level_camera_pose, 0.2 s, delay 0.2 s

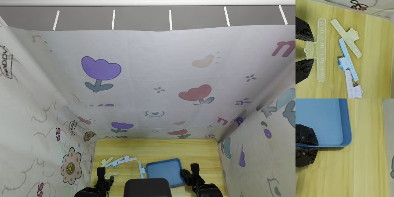R 245 1423 199, -28 82 51, 96 22 17, 2. L -291 1385 148, -4 91 42, 100 0 8, 35. Camera 1446, -1 87 50, 100 1 0
R561856300472582551596522517002 L427846287496591542600500508035

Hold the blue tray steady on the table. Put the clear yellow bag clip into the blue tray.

R561856300472582551596522517000 L441846288502591542600500494000
